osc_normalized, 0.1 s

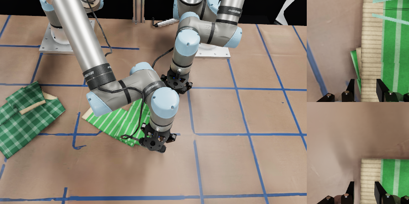R 582 81 26, 0 1 -100, -36 -93 -1, 32. L 363 163 39, 0 0 -100, -31 -95 0, 34. Camera 860 6 810, -50 7 -86, 3 100 7

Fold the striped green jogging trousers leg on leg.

[-0.001, 0.003, 0.001, 0.000, 0.000, 0.000, 1.00, 0.000, 0.003, 0.000, 0.000, 0.000, 0.000, 0.99]
